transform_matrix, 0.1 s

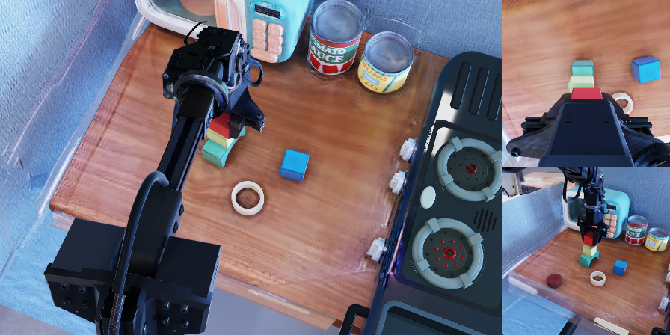R 375 75 89, -1 -1 -100, -15 -99 1, 30. Camera 87 -78 781, 33 13 -94, 38 -92 0
matrix: 0.988 -0.153 -0.010 0.375 -0.153 -0.988 -0.005 0.075 -0.009 0.007 -1.000 0.089; gripper: 0.030

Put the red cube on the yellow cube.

matrix: 0.989 -0.148 -0.003 0.375 -0.148 -0.989 0.002 0.079 -0.004 -0.001 -1.000 0.086; gripper: 0.000
